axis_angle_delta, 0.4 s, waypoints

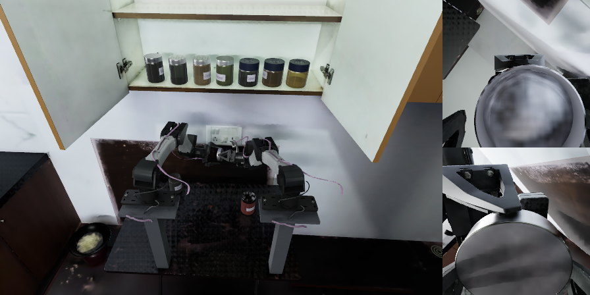R 529 10 236, 21 97 -9, 72 -22 -66, 77. L 529 30 239, 20 -95 -26, 65 -7 76, 89. Camera -650 -41 1141, 81 4 -58, 5 -100 0

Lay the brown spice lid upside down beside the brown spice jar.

right position: 0.0 0.0 0.0; gripper: 3.6
left position: 0.7 -0.5 0.0; rotation: -0.83 0.00 -0.56 0.6; gripper: 9.0
